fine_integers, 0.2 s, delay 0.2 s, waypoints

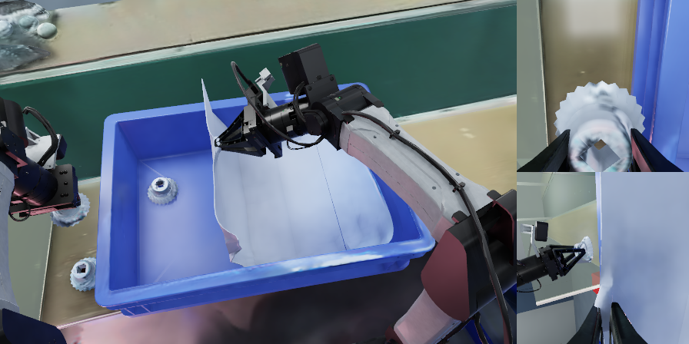R 382 -5 263, 19 87 -45, -5 -44 -89, 9. L 372 295 192, 21 1 -98, -3 -100 -2, 40. Camera 4 26 788, 50 -12 -86, -24 -97 0
38183,-452,26252,-20293,1739,-1662,900,37203,29491,19171,-31105,452,-3333,4018

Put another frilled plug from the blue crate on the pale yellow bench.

38093,-429,26313,-20229,1773,-1699,0,37570,32201,14491,-31310,1135,-3806,3454
